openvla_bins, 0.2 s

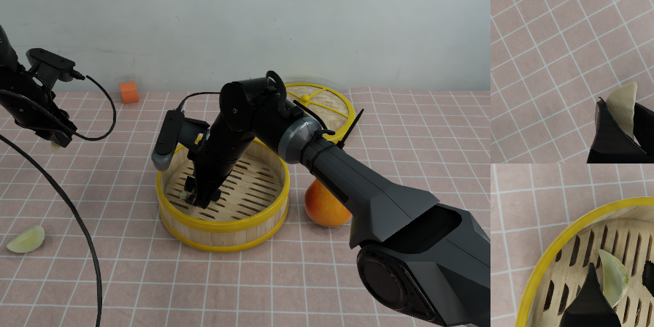R -79 36 672, -40 51 76, 17 -78 61, 49. L -319 -48 705, 8 46 88, 87 41 -29, 24. Camera 532, -1 -74 -68

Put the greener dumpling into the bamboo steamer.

128 128 128 128 128 128 125 128 128 128 128 128 128 47
